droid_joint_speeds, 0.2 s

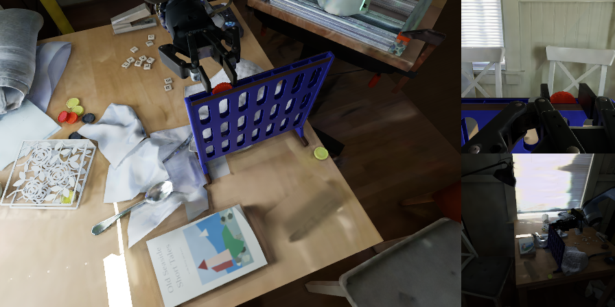R joints -32 32 13 -111 95 102 36, 686 15 257, 53 85 0, 85 -53 0, 38. Camera 899 184 535, -38 -27 -88, -57 82 0

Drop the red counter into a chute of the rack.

[0.00, -0.07, 0.00, -0.03, 0.00, 0.00, 0.05, 0.43]
